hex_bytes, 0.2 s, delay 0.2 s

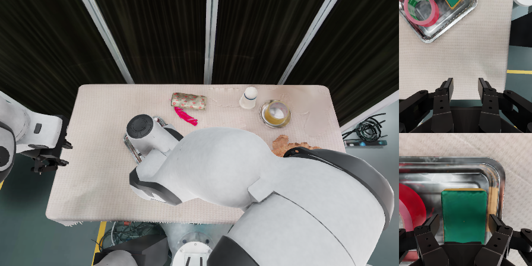R -148 810 209, 1 100 0, 57 0 -82, 72. L -380 573 164, -1 100 0, -2 0 -100, 38. Camera 846, -1 93 36, 100 1 0

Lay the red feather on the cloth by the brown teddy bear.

8AF7BF6E07FA7F466A27D8008008008008008008C7
